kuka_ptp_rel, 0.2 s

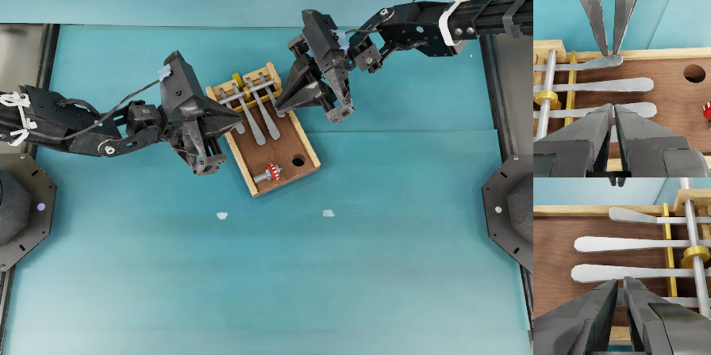R joints -41 23 24 -99 -52 54, 176 -24 72, -36 77 -53, 91 42 -1, 0. L joints 13 3 49 -23 -22 16, 137 53 98, 34 -78 -52, -92 -40 0, 0. Camera -134 -1 685, 28 1 -96, 1 -100 0

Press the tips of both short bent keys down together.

L: PTP_REL {A1 -0.14, A2 1.02, A3 -0.01, A4 0.20, A5 -0.69, A6 -0.80}
